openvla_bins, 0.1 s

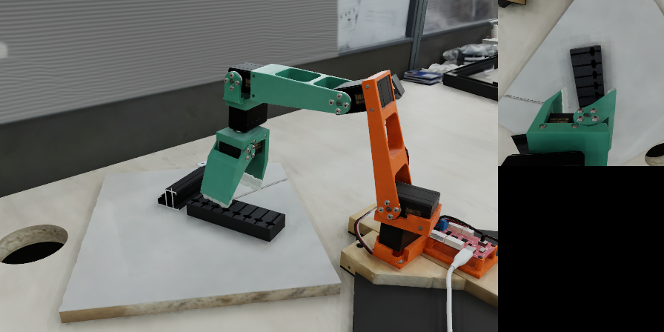R -14 24 530, -4 88 47, -63 34 -70, 45. Camera 298, -1 -91 -42

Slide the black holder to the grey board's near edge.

128 128 128 127 125 125 138
